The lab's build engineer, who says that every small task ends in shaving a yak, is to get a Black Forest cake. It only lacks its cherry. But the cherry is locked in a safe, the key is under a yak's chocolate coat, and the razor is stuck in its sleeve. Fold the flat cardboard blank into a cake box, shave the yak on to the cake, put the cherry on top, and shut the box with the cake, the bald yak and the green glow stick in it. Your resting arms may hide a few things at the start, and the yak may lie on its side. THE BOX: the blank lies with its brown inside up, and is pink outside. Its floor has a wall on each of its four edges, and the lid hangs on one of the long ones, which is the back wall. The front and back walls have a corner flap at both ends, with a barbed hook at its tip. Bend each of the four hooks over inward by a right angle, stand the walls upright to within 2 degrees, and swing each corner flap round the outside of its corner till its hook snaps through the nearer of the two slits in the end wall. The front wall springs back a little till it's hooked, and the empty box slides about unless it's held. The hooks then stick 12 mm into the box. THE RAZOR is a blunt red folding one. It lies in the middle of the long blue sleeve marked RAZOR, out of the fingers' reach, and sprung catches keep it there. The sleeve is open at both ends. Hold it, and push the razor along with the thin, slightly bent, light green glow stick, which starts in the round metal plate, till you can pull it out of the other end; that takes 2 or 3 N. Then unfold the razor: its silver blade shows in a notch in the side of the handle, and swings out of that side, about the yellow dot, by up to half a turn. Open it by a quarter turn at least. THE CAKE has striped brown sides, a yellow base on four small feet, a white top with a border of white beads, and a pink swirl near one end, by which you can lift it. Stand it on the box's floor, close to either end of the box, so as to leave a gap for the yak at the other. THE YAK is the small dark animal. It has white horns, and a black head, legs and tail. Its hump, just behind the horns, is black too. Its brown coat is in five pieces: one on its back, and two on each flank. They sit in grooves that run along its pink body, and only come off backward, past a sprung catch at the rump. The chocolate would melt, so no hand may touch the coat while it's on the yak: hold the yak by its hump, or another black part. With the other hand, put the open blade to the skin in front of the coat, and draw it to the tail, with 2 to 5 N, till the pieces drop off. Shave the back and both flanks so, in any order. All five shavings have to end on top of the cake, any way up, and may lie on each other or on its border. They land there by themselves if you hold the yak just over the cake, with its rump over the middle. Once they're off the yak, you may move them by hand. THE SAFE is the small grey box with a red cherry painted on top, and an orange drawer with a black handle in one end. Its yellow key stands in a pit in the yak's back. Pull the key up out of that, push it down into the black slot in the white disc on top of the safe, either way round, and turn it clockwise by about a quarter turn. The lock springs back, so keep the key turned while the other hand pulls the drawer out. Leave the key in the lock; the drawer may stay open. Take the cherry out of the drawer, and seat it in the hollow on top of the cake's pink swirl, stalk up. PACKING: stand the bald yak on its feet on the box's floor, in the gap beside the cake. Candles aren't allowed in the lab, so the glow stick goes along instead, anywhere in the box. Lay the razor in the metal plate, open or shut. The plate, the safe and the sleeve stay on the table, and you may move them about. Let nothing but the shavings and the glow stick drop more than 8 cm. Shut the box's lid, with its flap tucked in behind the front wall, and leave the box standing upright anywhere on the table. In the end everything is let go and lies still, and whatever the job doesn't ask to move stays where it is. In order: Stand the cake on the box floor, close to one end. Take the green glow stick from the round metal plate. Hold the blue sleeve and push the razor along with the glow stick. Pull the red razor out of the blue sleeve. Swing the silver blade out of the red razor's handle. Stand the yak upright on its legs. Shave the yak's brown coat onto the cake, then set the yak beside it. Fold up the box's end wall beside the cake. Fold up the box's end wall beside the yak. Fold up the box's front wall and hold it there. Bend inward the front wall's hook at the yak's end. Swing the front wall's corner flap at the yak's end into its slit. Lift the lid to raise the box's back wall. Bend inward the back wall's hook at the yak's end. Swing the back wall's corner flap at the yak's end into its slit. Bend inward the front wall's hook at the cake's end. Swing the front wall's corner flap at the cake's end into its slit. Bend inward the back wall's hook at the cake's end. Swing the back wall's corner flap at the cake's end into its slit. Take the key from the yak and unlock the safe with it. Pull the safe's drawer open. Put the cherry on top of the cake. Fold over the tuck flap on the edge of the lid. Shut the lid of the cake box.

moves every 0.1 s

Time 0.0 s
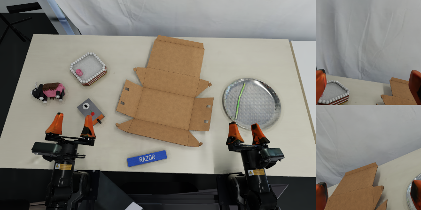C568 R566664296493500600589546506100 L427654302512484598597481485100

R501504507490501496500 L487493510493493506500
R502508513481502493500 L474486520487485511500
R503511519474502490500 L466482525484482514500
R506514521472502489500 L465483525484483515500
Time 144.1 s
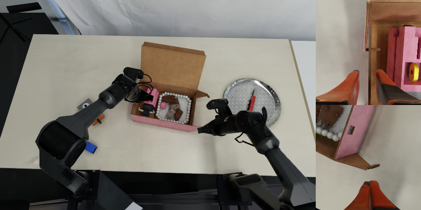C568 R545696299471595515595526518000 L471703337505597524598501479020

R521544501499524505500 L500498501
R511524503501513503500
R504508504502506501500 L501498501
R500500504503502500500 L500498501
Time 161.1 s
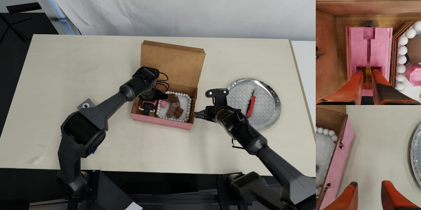C568 R548690319497586550600499508030 L485706336502599511598501478011

L497494509503498500500
L496490508502498500500
L497489508502498499500
L497488508502498499489
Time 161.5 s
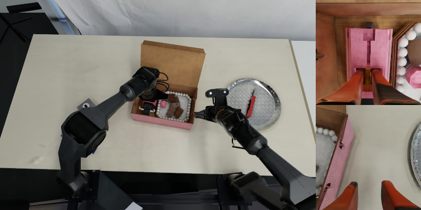C568 R548690319497586550600499508030 L485706337502599511598501478008

L497488508502498499489
L497475507503498499500
L497463507503499499500
L497451507505499498500
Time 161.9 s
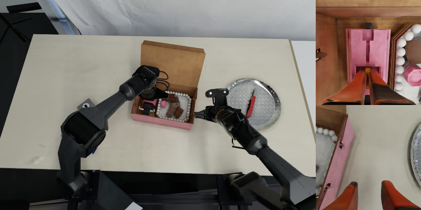C568 R548690319497586550600499508030 L485703337502599512598501479005

L496444507507499496496
L496447507508498495496
L495451506507498495496
L498474503505498497496
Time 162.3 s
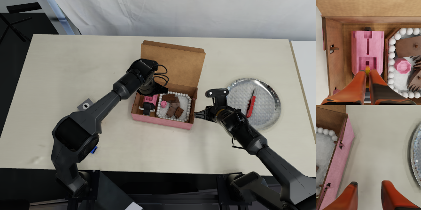C568 R548690319497586550600499508030 L485691337506598517598498479005

L500493499503498499496
L500498500
L500495502503499499496
L500489506504499498496
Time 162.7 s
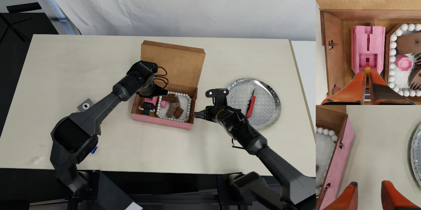C568 R548690319497586550600499508030 L485693336505599515598498479005

L500488507504499498496
L500487506504499498496
L500486506504499498496
L500486506504499498496
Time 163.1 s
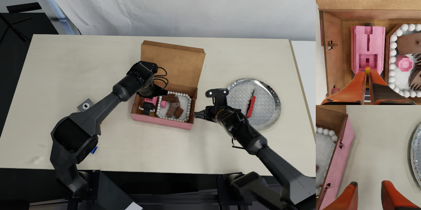C568 R548690319497586550600499508030 L485694336505599516598498479005

L500486506504499498496
L500486506504499498496
L500485506504499498496
L500485506504499498496
L500485506504499498496
L500485506504499498496
R483484511501498499500 L486464507505495497496
R467466522502495498500 L472443507507490497496
R451459529504492498500 L450451502505482498496
R444462528504491498500 L433468498501475500496
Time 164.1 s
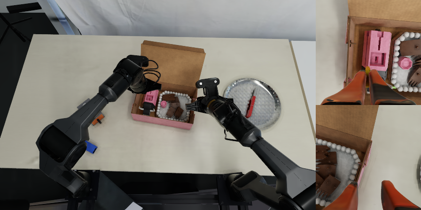C568 R536680326493584554599498515030 L476682337508597522599495490005

R438471523504490498500 L424488494497471502496
R434477520504490498500 L422496492496470503496
R430485516505490499500 L424499493496470502496
R427491512505489500500 L425499494498471501496
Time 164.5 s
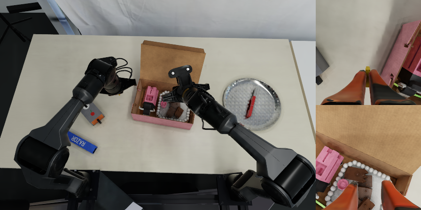C568 R512672333486580558596496528030 L452682335499598519597496522005

R423498506506488502500 L425502494498471501496
R420502502507488503500 L425504494499471501496
R420509496506488504500 L426507493499471501496
R422514492506488504500 L427510493499472502496
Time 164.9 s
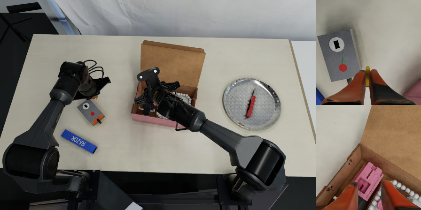C568 R486674334475576560591496542030 L428686332493599513585499553005

R426521485505489504500 L439511495498477502496
R429525482504489504500 L450512496498481502496
R432530477503489504500 L470507500499489501496
R434532474503489505500 L484502501500494501496
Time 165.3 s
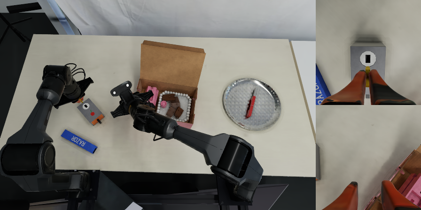C568 R462684327465573559584497554030 L414690330491599509574501567005

R438535471503490505500 L493497502
R440538469503490505500 L496495503
R444541466502490504500 L497494503
R447543464502490504500 L497494503501499501496
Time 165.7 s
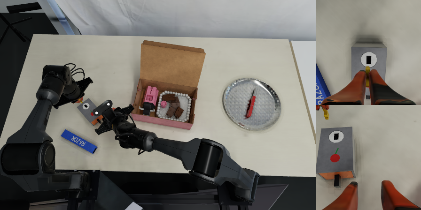C568 R443698316455569556577499564030 L414690330491599508573501568005

R457538469501492504500 L497494503
R466533474501494504500 L497493503
R483518488501498502500 L499500500
R496505499 L501508498
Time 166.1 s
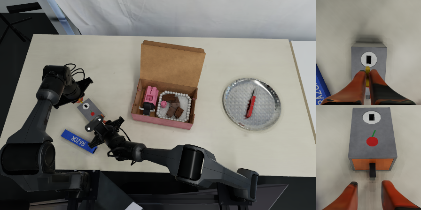C568 R433709307449568553572500569030 L414691330491599508573501568005

R501498505 L501507499
R502496506
R502497505 L498496503
R502497505 L497495503
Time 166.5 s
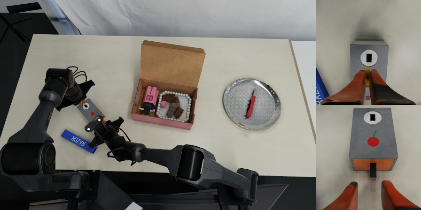C568 R433709307449568553572500569030 L415694329491599508573501568005

R502497505 L497495503
R502497505 L497495503
R502497505 L497495503
R502497505 L497495503
R502497505 L497495503
R502497505 L497495503
R502498504 L497495503
R501499503 L498495503
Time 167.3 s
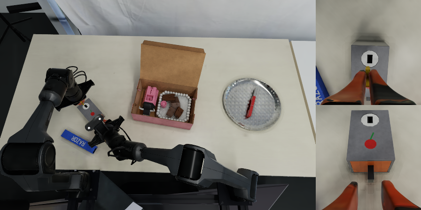C568 R433708308449567554573500569030 L415693329490599508573502568005

L499496502
L499496502
L499496502
L499496502
L499496502
L499496502
L499497501
hold
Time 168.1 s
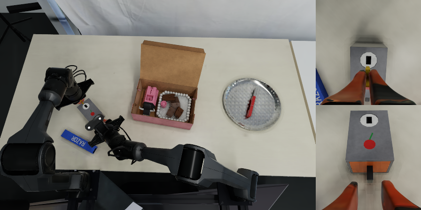C568 R433708309449567554573500569030 L414693330490599509573501568005

hold
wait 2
R495506504 L499515499
R490513507499500500500 L498529500
R488518510 L498529500
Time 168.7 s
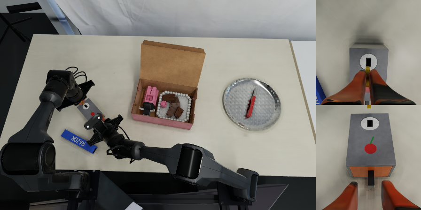C568 R431709310449567554573501568030 L414696330490599510573501568005

R490522511 L499523500
R491521510499499499496 L500515499
R490518509 L500512499
R493512505 L500509499
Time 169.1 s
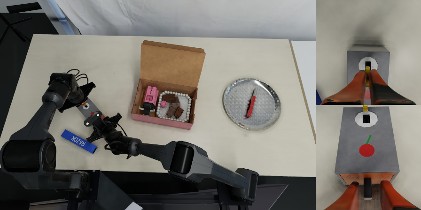C568 R429715314450568554573500568027 L414699330490599511573500568005

R496506501 L500507499
R498503498500499500474 L500505498
R498501497500499500474 L500504498
R499501497500500500489 L500503499
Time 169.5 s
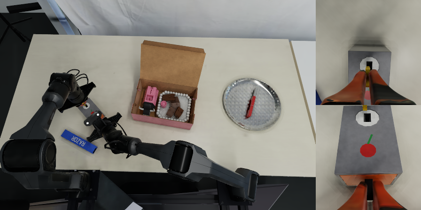C568 R429716315450568554573500568009 L414699330490599511573500568005

R500501498500500499492 L501502499499500499496
R500501498500500499492 L500502498
R499501497500499499492 L501503498
R499501497 L501503498
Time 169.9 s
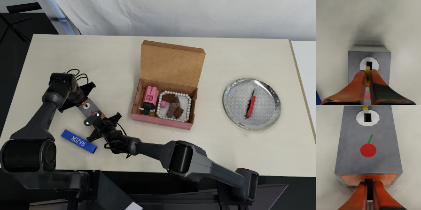C568 R429716315450568554573500568009 L414699330490599511573500568005

R499501497 L501503498
R499501497 L501503498
R499501498 L501503498
R499501498 L501503498
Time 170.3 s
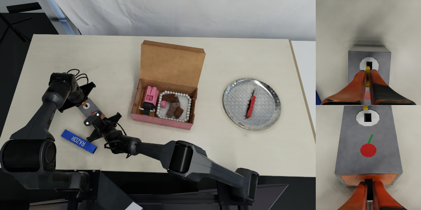C568 R429716315450568553573500568009 L414699330490599511573500568005

R499501497 L501503498
R499501498 L501502498
R499501498 L500502498
R499501498 L500502498
R499501498 L500502498
R499501498 L501502498
R500500499500500500492 L502508498498501499496
R500499501 L503514498
L502515499
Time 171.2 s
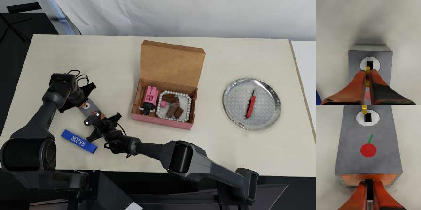C568 R429716315450568553573500568009 L414701330490599510573501568005

L502513500
L502511501
R500500500 L501511501
L501512501
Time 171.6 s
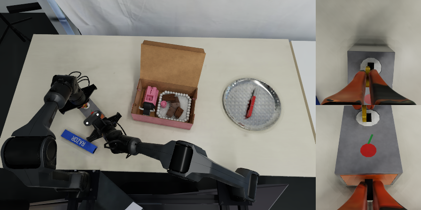C568 R429716315450568553573500568009 L414703330490599509573501568005

L501514500
L501518500
L500521501
R500500500 L500520501
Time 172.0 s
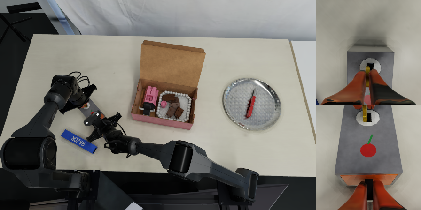C568 R429716315450568553573500568009 L414703330490599511573500568005

L501519501
L501517501
L501514499
L500505499
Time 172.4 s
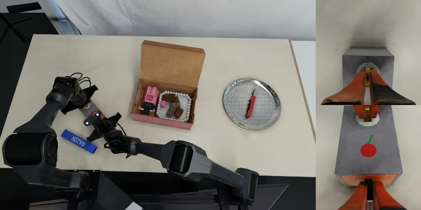C568 R429716315450568553573500568009 L414706330491599510574500568005

L501501499
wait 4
L501501500501508500496
R500499501500501500492 L501500500502516500496
L501500500502528500496
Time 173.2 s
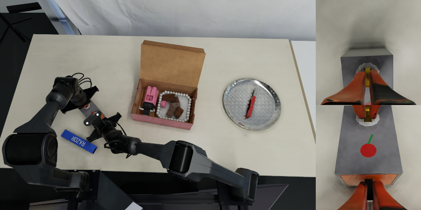C568 R429716315450568553573500568009 L415707331492599511580500559005

L501499499501536500496
L501499499501542501496
R499500500 L501499499501544501496
L502500498500545501496
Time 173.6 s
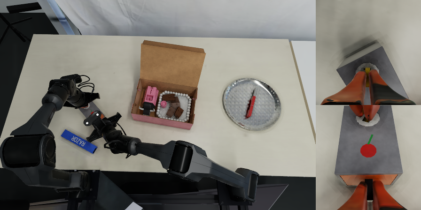C568 R429716315450568553573500568009 L415707331498599513598500517005

L502500496500545501496
L502500497499546500496
L502501498498546499496
L502501499499544499496
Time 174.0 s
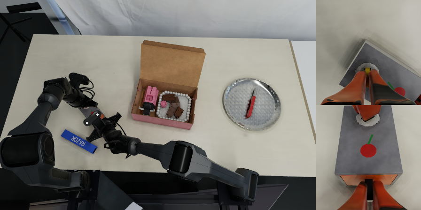C568 R429716315450568554574500568009 L415707331505599513594500466005

L502501498499542499496
L502501498499538499496
L502501498499534499496
L502501498499526499496
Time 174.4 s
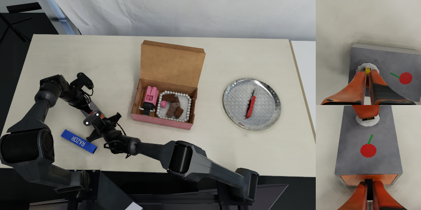C568 R429716315450568554574500568009 L415707331510599509572499430005

L502501498500519499496
L502501498500510499496
L501501498500504500496
R506499490500498501492 L501501498
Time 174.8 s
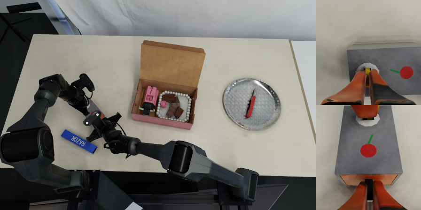C568 R429716315450568554574500568009 L415707331511599508562500422005

R511497481500497501492 L501500498
R518499476
R519499475
R518499475
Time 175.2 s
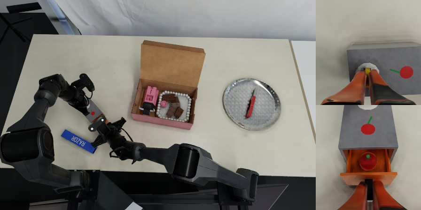C568 R435716308450568554573500568009 L415707331511599508562500422005

R517499476499498500492
R511499484
R505499491
R502499495499500500492
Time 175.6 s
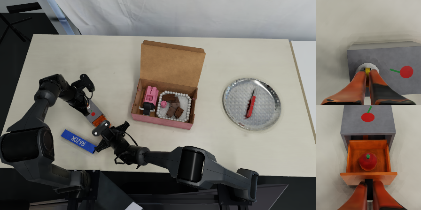C568 R438716305450568553573500568009 L415707330511599507562498422005

R501500496
R501500497500500500514 L499500501501500501532
R501500497500500500514 L500501501501500501532
R519487490500502499510 L500500501501500501522
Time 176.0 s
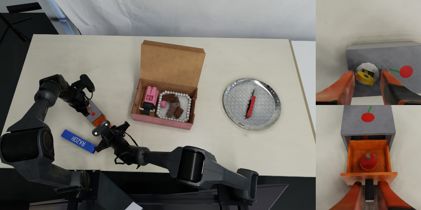C568 R438715305450568553573501568021 L415707330511599507562498422033

R536474482501503498500 L499499501
R545459502502505495500 L501481499502493501500
R545451526503506493500 L503464496502487502500
R546449542503507490500 L508469491502473501500
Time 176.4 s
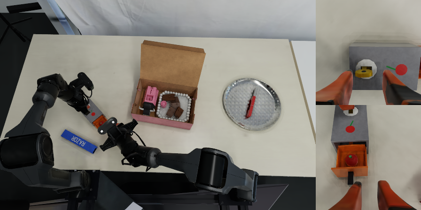C568 R450700306455569557577497564021 L416701329510599510570500428036

R551452548502509489500 L512483486501462501500
R554456545501508488500 L515495483500454500500
R556458541500507488500 L515499483500452499500
R560461537499507488500 L515500485501452499495
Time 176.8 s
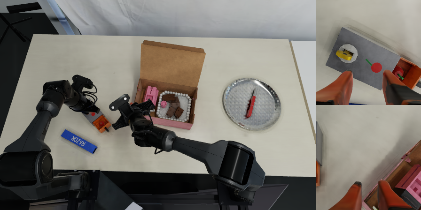C568 R468684322470572562582486556021 L421699322504599511595499470035

R563464534498507487500 L515501486502452500495
R566466530496506487500 L515504486501452500500
R568468526495506487500 L515505487502452500500
R572471520493505488500 L515508487502452499500
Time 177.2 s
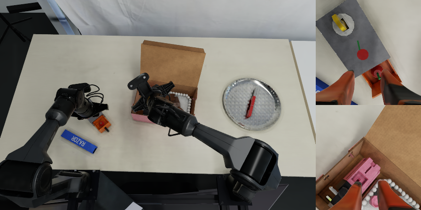C568 R490672332486578561584477549021 L427701316498599510597500524032

R574474516492505488500 L515509487502452499500
R576479510490504489500 L512511489501459500500
R577482505489503490500 L510512491501466500500
R579492495486502492500 L506507496501480501500
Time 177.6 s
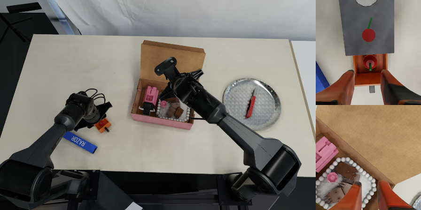C568 R516664335499585552584473547021 L431704311493600507577500564032

R580501487484501493500 L502504500501490501500
R577512477483499496500 L500501503501497501500
R573519471483497499500 L499501503
R563528468486494505500 L500501503
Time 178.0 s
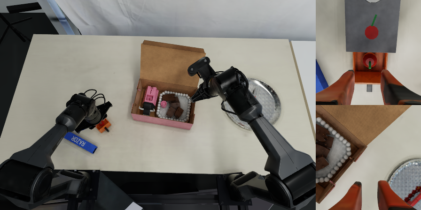C568 R542666328502593536584479550021 L432704311493599507573500568032

R554535468488492509500 L500501503
R542548468494490513500 L500501503
R532557469499489516500 L499500503
R520556477504491514500 L499500503
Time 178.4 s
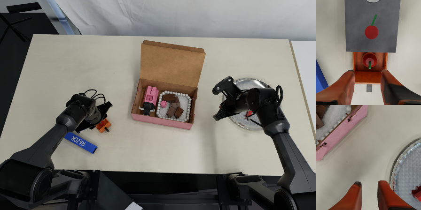C568 R557682316485595526580496559021 L432704311493599507573500568032

R511549486506493511500 L500500502
R504529495505495506500 L500500502500500500500
R502514499502497503500 L500500503
R501505501 L499500503
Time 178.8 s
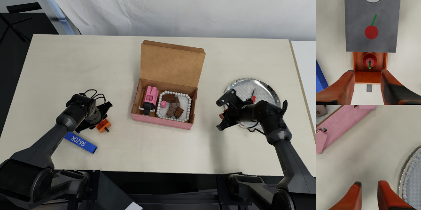C568 R559690313476593529577500564021 L432704311493599507573500568032

R501505500 L500500503
R500505500 L500500503
R500505500 L500500503
R500505500 L500500503
R500505500 L500499503
R500505500 L500499503
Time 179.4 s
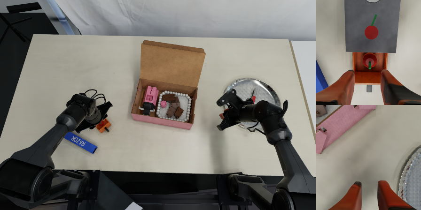C568 R559691313476593529576500565021 L432704311493599507573501568032

R500505500 L500499502
R500504500
R500503499
R500502499
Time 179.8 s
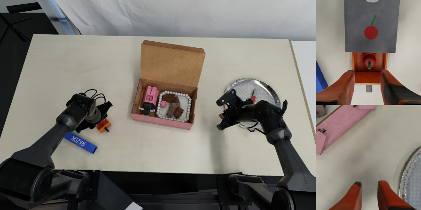C568 R559691313476593529577500564021 L432704311493599507573500568032

hold
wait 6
L498518501
L496536501499500501500
L496544501
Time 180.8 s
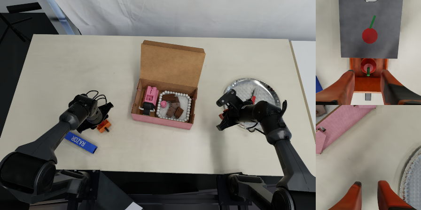C568 R559692313476593528577500564021 L432711311492600506573501568032

L496541501
L498524502
L499511501
L500502500
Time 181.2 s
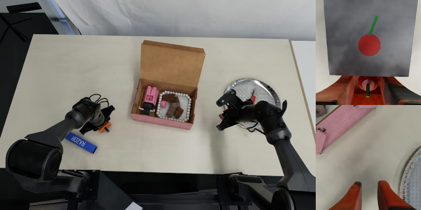C568 R559692313476593528577500564021 L431718312492599506573501568032

L500500499
L500500499501500499486
L500499499501500499486
L501478499501500499493
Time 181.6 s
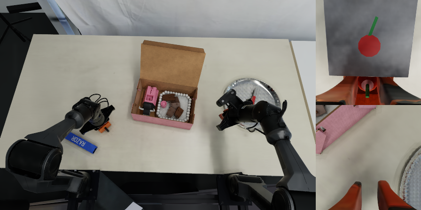C568 R559692313476593528577500564021 L431718312492599507573501568023

L502457500501500499495
L502450499501499499495
L501455496500499499495
L499476494499500499505
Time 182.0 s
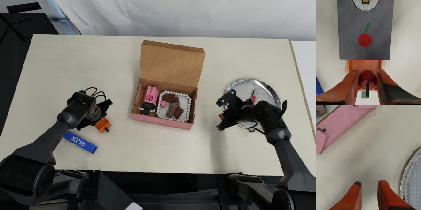C568 R559692313476593528577500564021 L431704313493599509573500568023

L499492494498500500500
L500499496
L501499498
L501499497
L501499497
L501499497
L501499498
L501500498
L501499498
L501499498
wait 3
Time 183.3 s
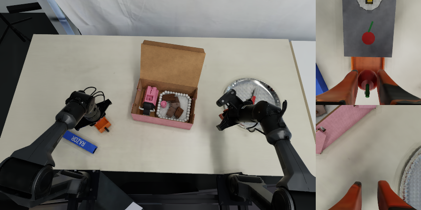C568 R559692313476593528577500564021 L431703313492599507573501568023

L524489505500513499500
L547479511500525499500
L563475517500534499500
L567478519500537500500
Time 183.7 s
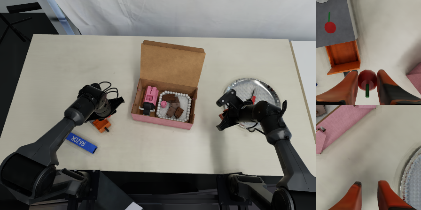C568 R559692313476593528577500564021 L446696317496599510589499546023

L568483519501539500500
L569487519501539500500
L570492519502540500500
L570496519502540500500
